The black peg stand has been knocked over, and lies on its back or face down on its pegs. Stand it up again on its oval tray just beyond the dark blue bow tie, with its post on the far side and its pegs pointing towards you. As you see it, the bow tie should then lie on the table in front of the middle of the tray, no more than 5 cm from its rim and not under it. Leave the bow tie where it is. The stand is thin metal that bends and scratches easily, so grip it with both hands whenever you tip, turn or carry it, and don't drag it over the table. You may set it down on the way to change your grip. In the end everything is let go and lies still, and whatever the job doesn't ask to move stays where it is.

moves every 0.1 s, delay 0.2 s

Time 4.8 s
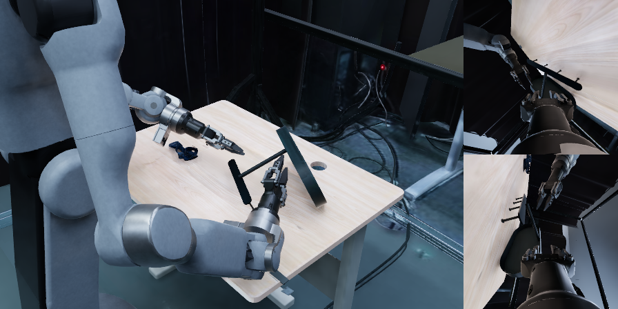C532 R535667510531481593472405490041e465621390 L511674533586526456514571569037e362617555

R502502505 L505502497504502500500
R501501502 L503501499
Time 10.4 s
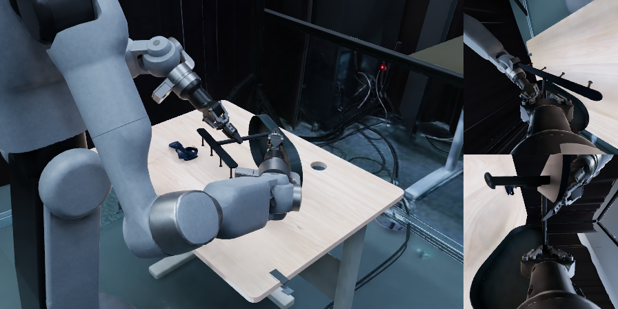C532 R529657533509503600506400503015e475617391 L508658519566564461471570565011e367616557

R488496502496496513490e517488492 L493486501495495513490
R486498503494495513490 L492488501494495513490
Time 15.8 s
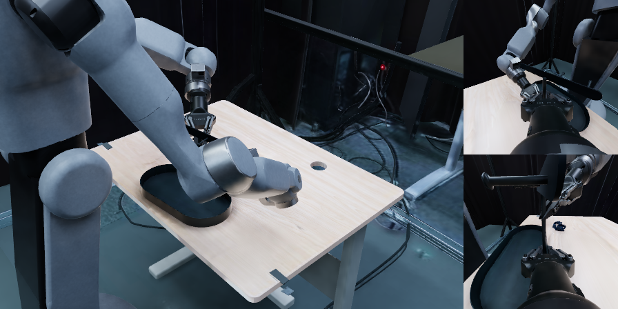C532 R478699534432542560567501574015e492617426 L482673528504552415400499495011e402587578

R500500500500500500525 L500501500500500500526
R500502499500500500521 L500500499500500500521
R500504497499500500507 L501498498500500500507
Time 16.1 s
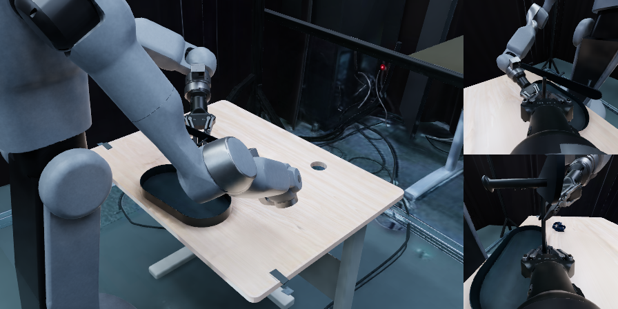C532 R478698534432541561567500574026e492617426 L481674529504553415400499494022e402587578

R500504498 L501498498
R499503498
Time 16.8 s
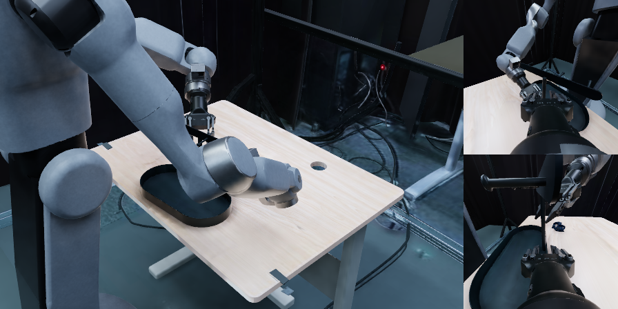C532 R478699534432542561567501574039e492616425 L481674529504553415400499495036e402587579

R514485488499505499500 L474513516502502499500
R512482488499505499500 L466517510503503499500
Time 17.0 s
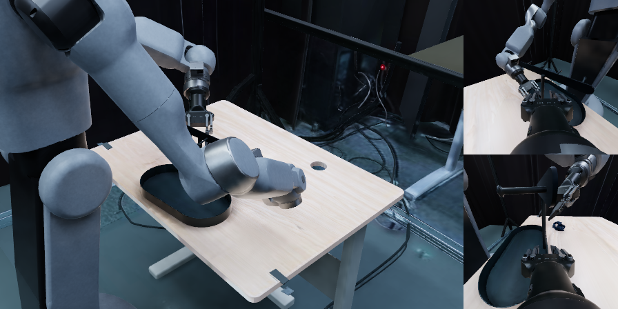C532 R481697531433542561567501574039e493616423 L480674533504553415400499495036e401587579

R508487493500503499500 L480509503e491494507
R506488495499504499500 L479504501503504499500e487487511
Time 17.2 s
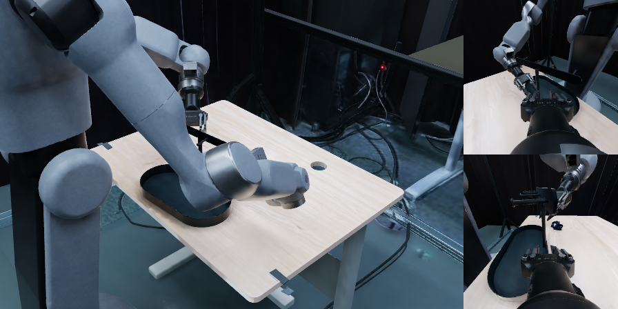C532 R484695528435544562570502572039e494615417 L474677537503555416400500497036e398586581

R506486494498507499500 L472504502507506498500
R508483491499507499500 L463506503508506498500
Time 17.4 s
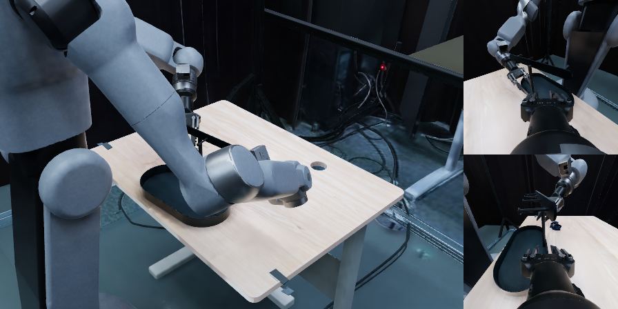C532 R485693527437545564572502570039e494614412 L469679538502556417400501498036e394585583

R503488494500504499500 L477502497504504499500
R503489495499505499500 L478500496505504498500
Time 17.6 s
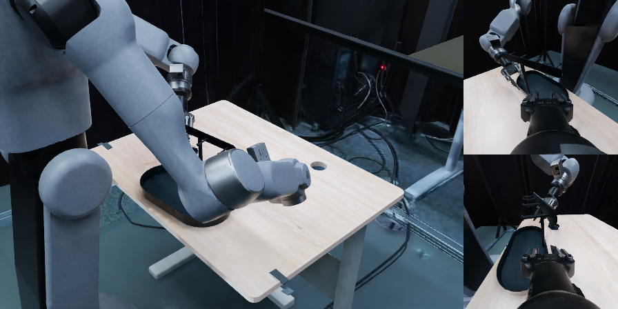C532 R487690525441546566575503566039e494613407 L463680540500561421400502502036e390582585

R505488494498507499500 L471502501509505497500
R507487491498507498500 L464502503510506497500
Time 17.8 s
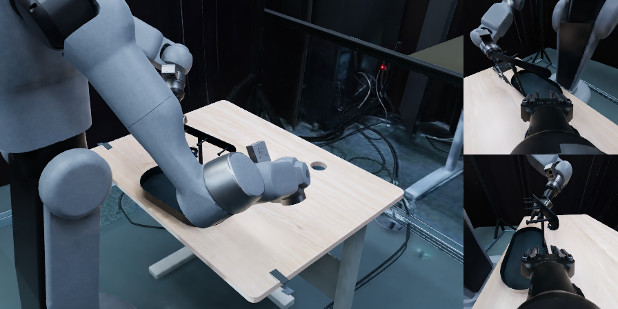C532 R487688524443547567577503563039e494611403 L458681539498564423400503505036e385580587

R506486492498508498500 L466499499510507496500
R506486491498509499500 L466498500512507496500
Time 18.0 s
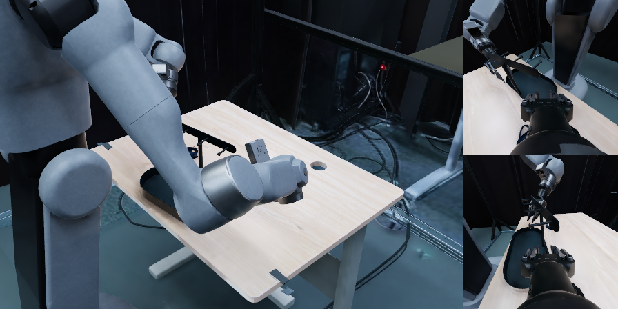C532 R489687522447549569581503559039e493610398 L451682542497570429400504508036e379577589

R504489492498507499500 L472498500509506497500
R505490492498508498500 L474495498510506496500
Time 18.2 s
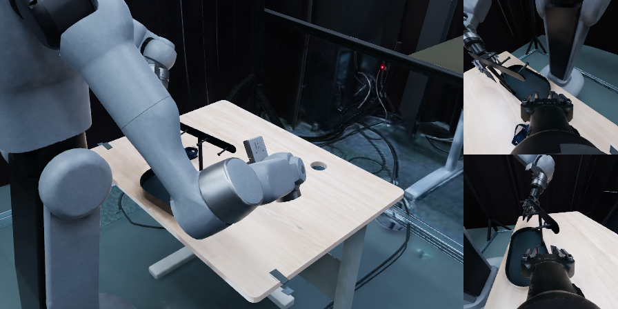C532 R490684520452551571584503554039e493608393 L444683543496576435401506513036e373574591

R506489491497510498500 L470496503515506495500
R506491488496511498500 L469492502516507495500
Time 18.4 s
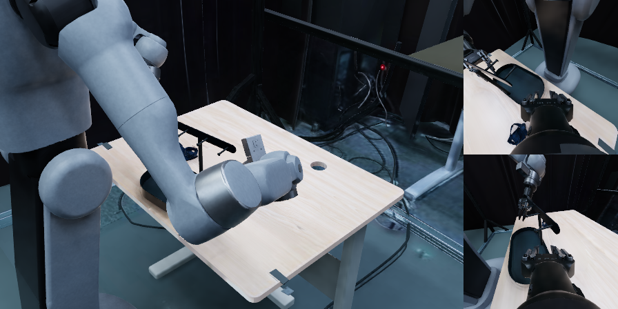C532 R492683519457553573587504549039e492606389 L439683544496581442402507517036e366570592

R506492490497511498500 L474490497515507495500
R505495490497510498500 L482488496515506495500
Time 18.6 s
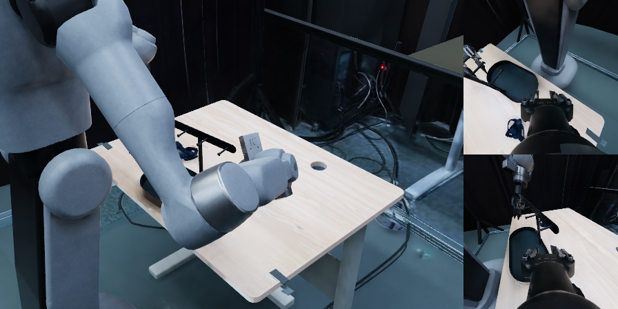C532 R493682517464556574591504542039e491604384 L432683547496588453403508522036e359566592

R505498489496511498500 L485487495516505495500
R505500490496511498500 L492485492516504495500
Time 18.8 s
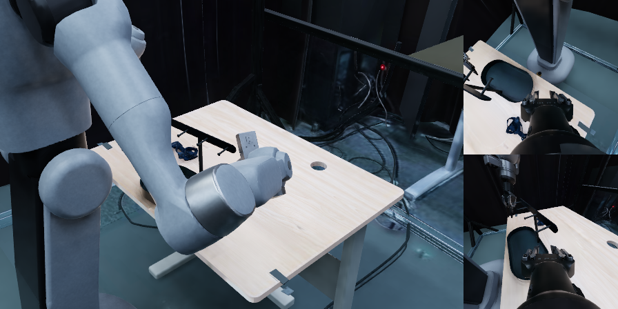C532 R495681515471559576594503534039e489602380 L427681548498593464404508527036e353563592

R504502490497511499500 L494485488516503496500
R505505491497511499500 L503494479514499499500e514517500
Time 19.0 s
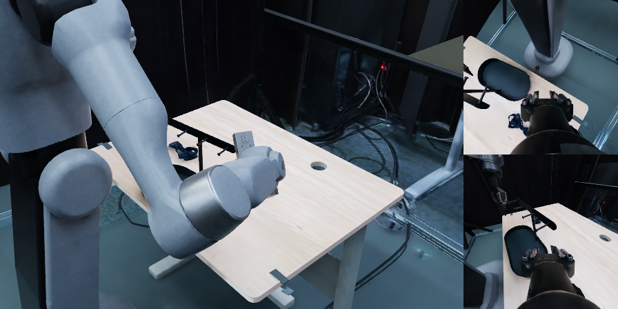C532 R497681512478562576597503526039e487601376 L425679549500597477405508530036e349561592

R505508490496511498500 L509505470512495501500e534530501
R504508493497509498500 L517515471507495501500
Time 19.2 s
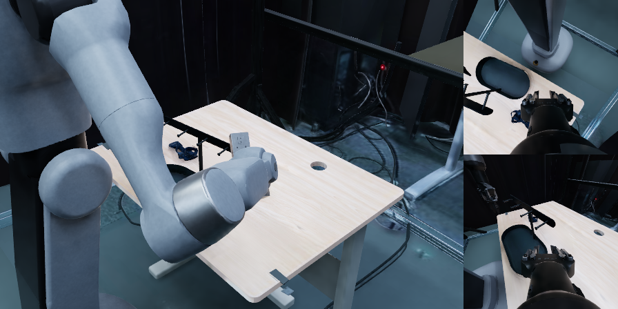C532 R498682510485564576598502518039e485600374 L424677547502599489405506531036e350562592

R502506495498507499500 L517519480502497502500
R502505497498506500500 L516520492502496502500
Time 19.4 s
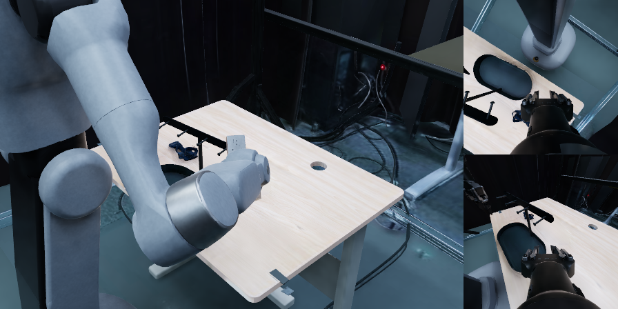C532 R499685508492566574599501510039e483600372 L427678542502600497404503528036e357568591

R502504498499505500500 L512517495502496501500
R502502500 L508511496
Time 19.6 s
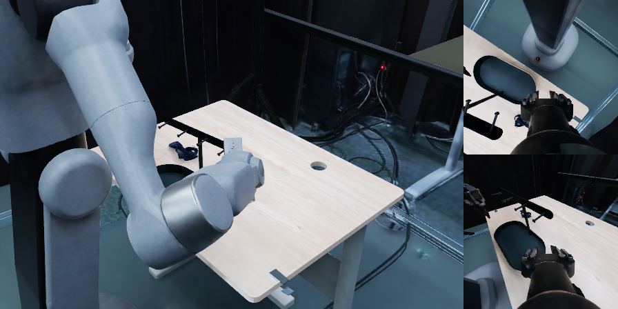C532 R500686507496568573600501506039e482600371 L431682538501600499403502526036e364573591

R501503500500502499500 L506509497
R502504500500502499500e493505501 L507509498
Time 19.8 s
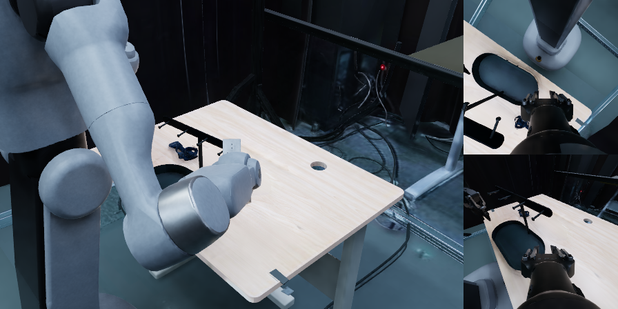C532 R500687507498568573600500503039e481601371 L433685537501600500403501523036e368576590

R501505500499502500500 L507508498
R501504500 L506507499500499501500
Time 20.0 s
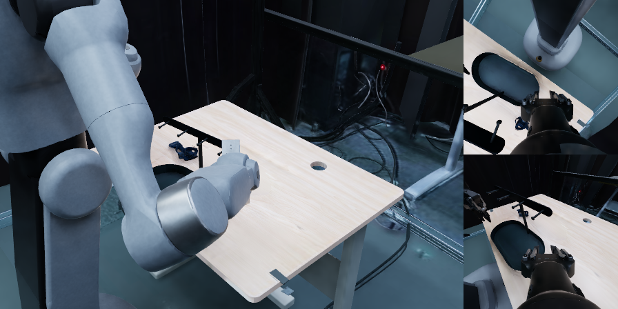C532 R500688507499568573600500502039e480601371 L434687536501600500403501523036e370577590

R502502500500502499500 L505506498
R503503500 L505506499
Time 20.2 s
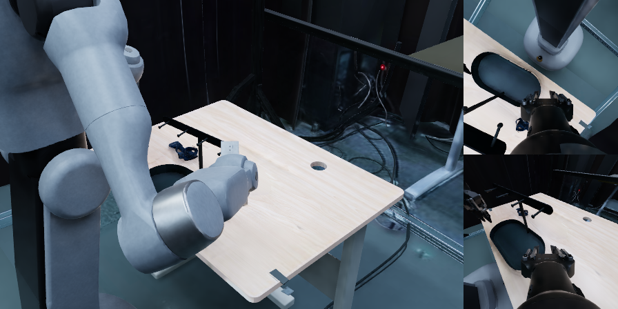C532 R500689506499569573600500501039e479602371 L436688536501600500403501523036e371578589

R501503500500502500500 L505506498
R502503500 L505505498e502509496
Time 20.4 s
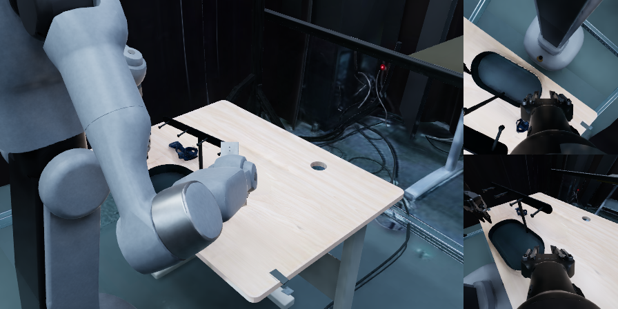C532 R501690506501569572600499499039e478603371 L437689536500600500403500523036e373579589

R501502500 L503503499e500507497
hold
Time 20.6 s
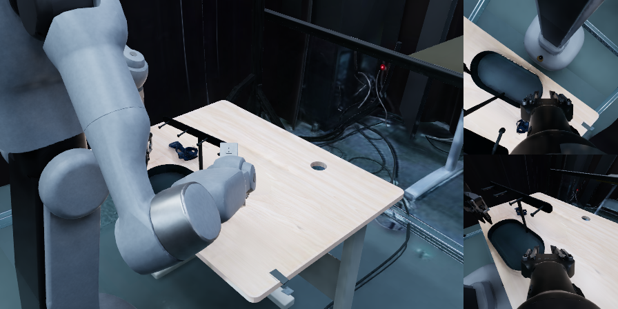C532 R501690506502569572600499498039e478603371 L438690536500600500403500523036e373580589

hold
hold
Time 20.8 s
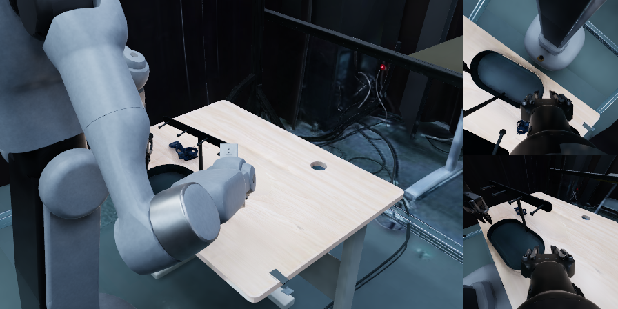C532 R501691506502569572600500498039e478603371 L438691536500600500403500522036e373581588

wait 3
R500507503 L500508499
R500512505 L500513500
R500514505499500500500 L499514501
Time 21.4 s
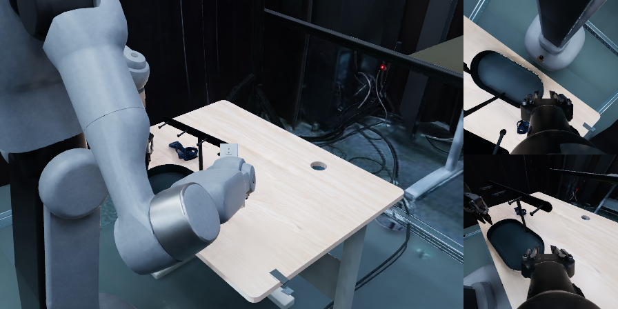C532 R501691507502569572600500498039e477604372 L438691535500600500403500522036e373581588

R500511504 L500512501
R500508503 L500509500
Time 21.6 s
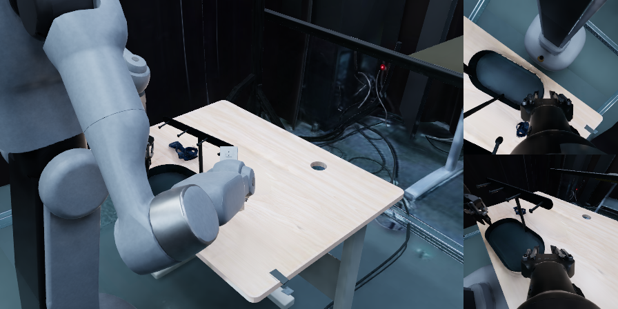C532 R501693508502569572600500497039e477605373 L438694535500600500403500522036e374582587

R499507502 L499507501
R500507503 L499507501
